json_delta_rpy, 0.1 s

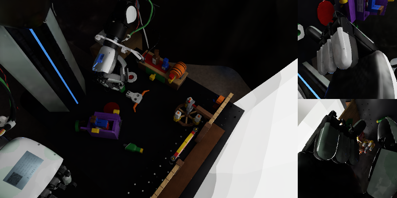R 429 -281 215, -1 42 -91, -100 -2 0, 24, tips 38 96 70, 40 48 74, 24 75 5, 40 72 -8, 55 71 -20. L 306 49 39, 16 2 -99, 2 -100 -1, 26, tips 18 -98 81, 18 -45 82, 14 -73 18, 31 -74 7, 48 -74 -3. Camera 628 -214 665, -28 38 -88, 80 59 0

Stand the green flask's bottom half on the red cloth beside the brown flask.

{"right": {"grip": 0.30}, "left": {"position": {"x": 0.3, "y": 0.0, "z": -2.0}, "rotation": {"roll": -0.2, "pitch": 0.2, "yaw": 0.1}, "grip": 0.33}}
